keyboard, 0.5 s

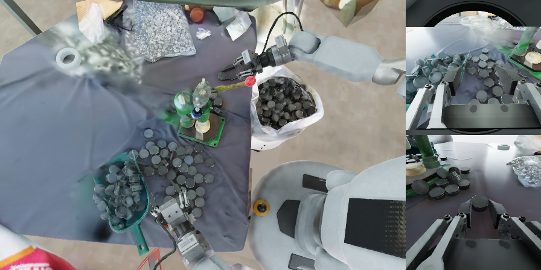R 78 913 479, -91 37 -19, -21 0 98, 31. L -122 803 57, -48 44 75, 85 3 53, 66. Camera 934, 0 97 26, 100 0 0

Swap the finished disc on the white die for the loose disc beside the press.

R> f6 s1 x19 L> d52 f32 w39 k3 e11 l2 x13
